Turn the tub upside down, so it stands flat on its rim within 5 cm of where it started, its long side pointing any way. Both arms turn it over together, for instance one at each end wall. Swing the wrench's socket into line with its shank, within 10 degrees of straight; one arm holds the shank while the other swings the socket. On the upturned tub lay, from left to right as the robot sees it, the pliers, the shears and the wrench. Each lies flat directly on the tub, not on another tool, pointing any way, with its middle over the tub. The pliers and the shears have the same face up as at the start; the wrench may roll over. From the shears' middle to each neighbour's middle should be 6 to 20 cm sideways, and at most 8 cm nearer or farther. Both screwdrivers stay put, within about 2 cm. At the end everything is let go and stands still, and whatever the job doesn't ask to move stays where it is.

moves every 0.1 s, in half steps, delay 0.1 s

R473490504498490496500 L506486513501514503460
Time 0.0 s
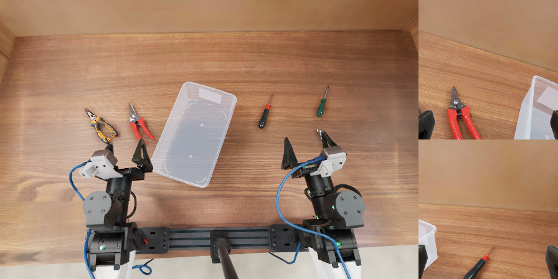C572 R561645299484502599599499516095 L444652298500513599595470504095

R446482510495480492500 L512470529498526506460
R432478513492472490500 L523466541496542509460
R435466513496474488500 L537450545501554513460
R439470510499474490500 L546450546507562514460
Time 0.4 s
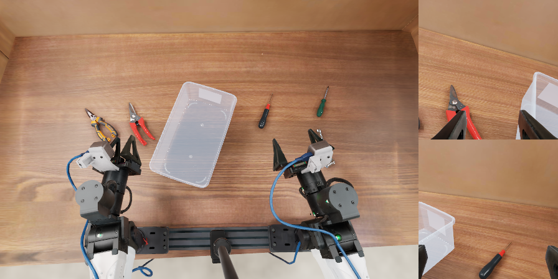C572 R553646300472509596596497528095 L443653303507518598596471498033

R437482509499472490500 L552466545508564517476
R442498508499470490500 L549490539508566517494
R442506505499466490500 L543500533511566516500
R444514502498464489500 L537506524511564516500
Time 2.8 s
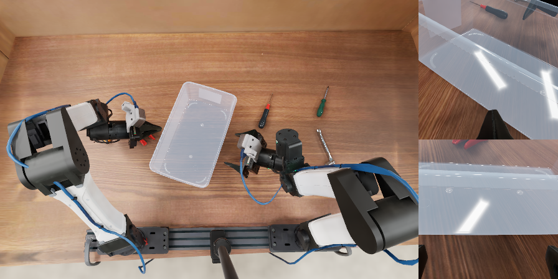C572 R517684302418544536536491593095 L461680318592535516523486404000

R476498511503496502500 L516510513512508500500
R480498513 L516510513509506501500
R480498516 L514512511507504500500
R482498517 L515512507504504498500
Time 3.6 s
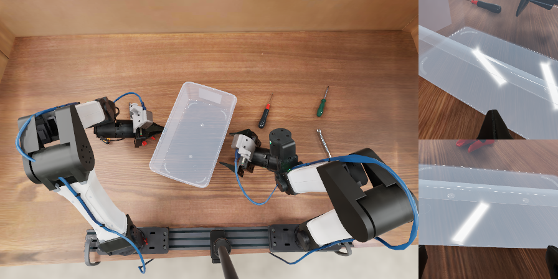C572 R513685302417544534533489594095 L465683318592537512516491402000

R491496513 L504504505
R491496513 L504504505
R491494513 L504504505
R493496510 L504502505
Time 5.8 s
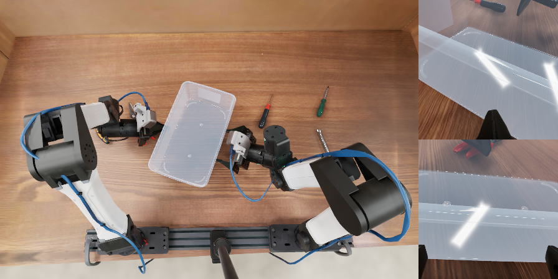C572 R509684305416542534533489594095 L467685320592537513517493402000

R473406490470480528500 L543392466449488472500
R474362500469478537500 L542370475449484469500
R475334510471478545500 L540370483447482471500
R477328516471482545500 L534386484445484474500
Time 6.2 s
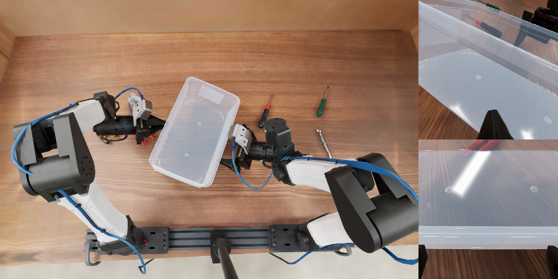C572 R509680303414545522532514594095 L469671319594530515525471407000

R480330520468486542500 L532394483441484474500
R483338522469490537500 L533408478441486474500
R485344526468494534500 L533418474441486474500
R489356528466496530500 L537428469442490472500
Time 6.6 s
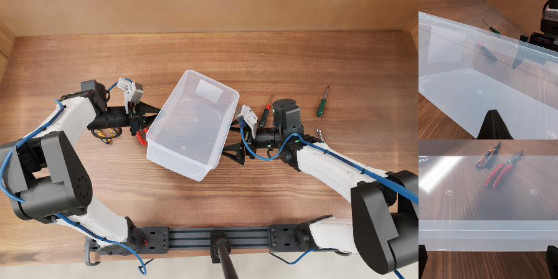C572 R509664304407536510526543587095 L468656321594526521532451419000

R489366528462500526500 L539430466442492472500
R489384524461502520500 L542434461444494469500
R488398518457502515500 L545432460447496468500
R487416513452500512500 L547432457450496467500
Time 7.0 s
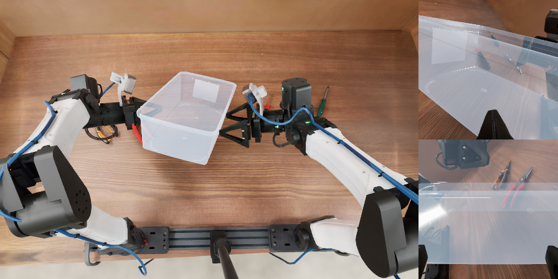C572 R509648310404528506523564573095 L467650322593527526537431438000

R485432509450500511500 L547432457453496465500
R484448506447500509500 L547432457453498465500
R483462501441498507500 L546432458452500464500
R481474500437498505500 L546436458455500466500
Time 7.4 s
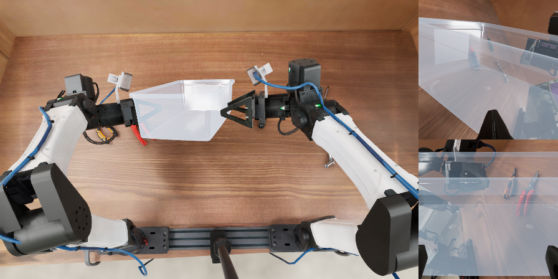C572 R510637314403525505524580555095 L467646320592527529537416460000

R481478500438498503500 L546438458458500466500
R478482500438500503500 L547438457460500467500
R477486499440500501500 L547440457458500466500
R476494496436500499500 L547444457457500467500
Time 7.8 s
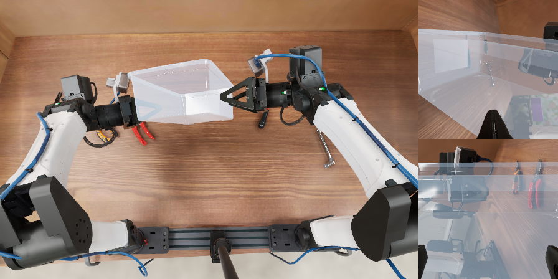C572 R510633318404526503526592529095 L468644319591527531534407483000

R476498496437500498500 L544446457456500469500
R475504498440502497500 L547450457456498469500
R472508499441502495500 L547452457457498470500
R472514496438504493500 L548458455455498471500
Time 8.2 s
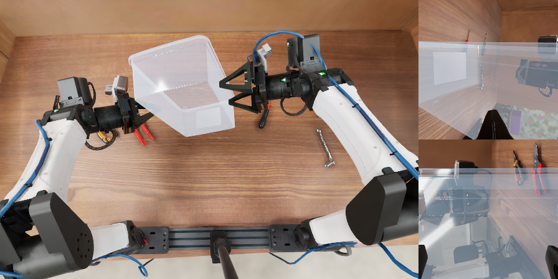C572 R509631321404529500529596500095 L467643318589530535529405508000

R470520495439502491500 L547462457455498471500
R469526492438502489500 L548466459457496475500
R468530491441502488500 L547468461457496475500
R465536487442500486500 L545472463459494476500
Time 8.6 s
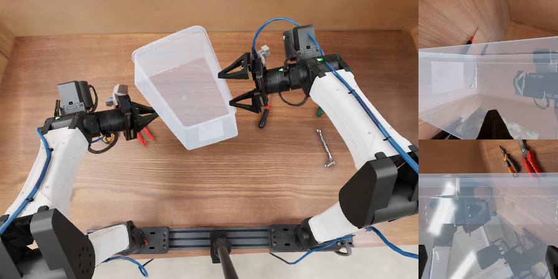C572 R509633324406534498533590470095 L468645316586536537522410536000

R463542483443500485500 L543478466460494477500
R460550481444498483500 L542484468459492478500
R459552478444496480500 L542488472460490481500
R457558475445496479500 L541494474461486482500
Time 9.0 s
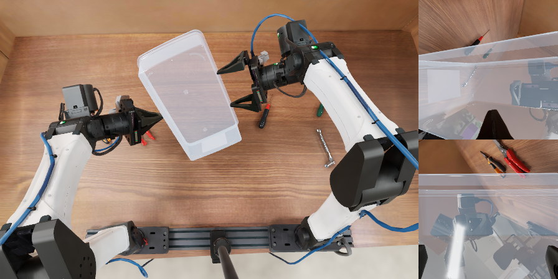C572 R510638327410543494538574445095 L469648315582543537513422561000

R456562472449494476500 L540498478462486485500
R455568463449492476500 L540506478459484486500
R454572461450490475500 L541512481459484486500
R452580457450488475500 L542522482461484487500
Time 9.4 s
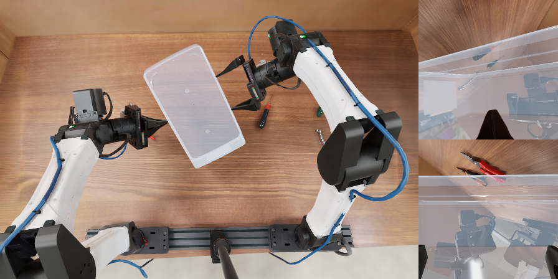C572 R510648329417554487545551427095 L470655313577553536504439580000

R451582454451486473500 L543526485460484488500
R452586450452484474500 L543538485462486489500
R450586449457484475500 L542552487460486491500
R447556446468484487500 L535536489472492492500
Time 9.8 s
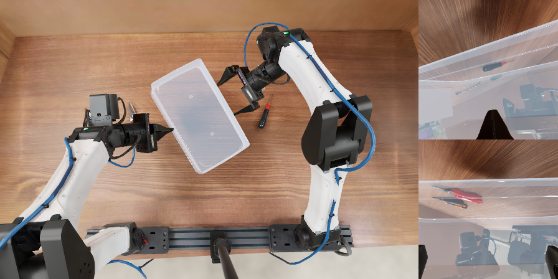C572 R512663331429565475551524417095 L473665310572562531494461592000

R446548444470484490500 L533538490473492494500
R448538445471484493500 L532540492476492496500
R447540446471484493500 L532544492476492496500
R454532456477486499500 L519532486483494496500
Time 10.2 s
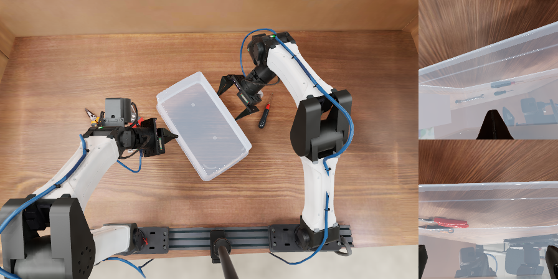C572 R513674330440573467555508417095 L475675308568569524488478597000

R462518466485490505500 L508516484491498496500
R469504475492492509500 L503508485495500497500
R474500481493494510500 L501508484
R478504486496494509500 L496512481496500500500
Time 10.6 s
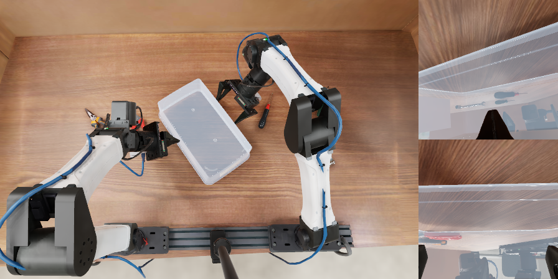C572 R513679329444574463557502418095 L475679306567571521485485598000

R482506488497494508500 L495514478
R487506494497496508500 L494514477494500501500
R492508497498496506500 L491516477494500501500
R496510500500496504500 L487518475492500502500
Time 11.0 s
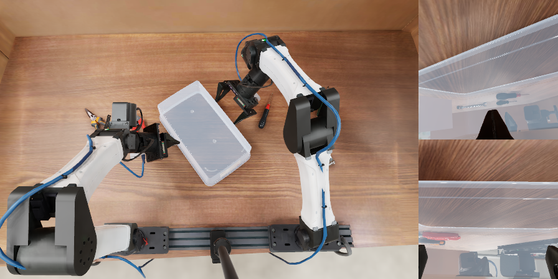C572 R513680329444574462558502419095 L475680305567572520486486598000

R499510502 L486520474491498503500
R497506501 L487520475492498505500
R498504499 L488518478493498503500
L488518478493498503500
